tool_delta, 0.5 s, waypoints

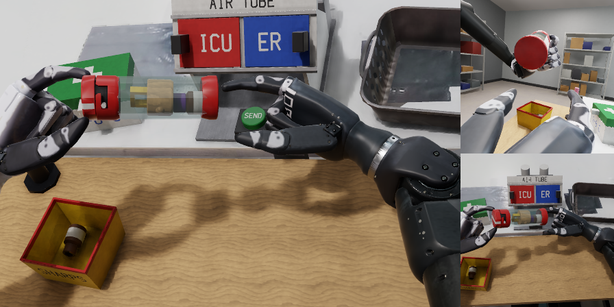R -113 530 489, -94 -26 -20, -18 -10 98, 65, tips 9 83 168, 8 161 176, -5 102 119, -25 104 120, -43 106 119. L -250 443 462, 99 -14 -5, 0 -37 93, 40, tips -17 84 166, -18 146 177, -2 100 118, 18 103 120, 36 106 119. Camera 693, -17 76 63, 98 22 0

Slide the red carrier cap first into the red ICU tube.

R558500506494551489505t500500500i500500500 L488510500495493502460t500500500i500499500m500500500
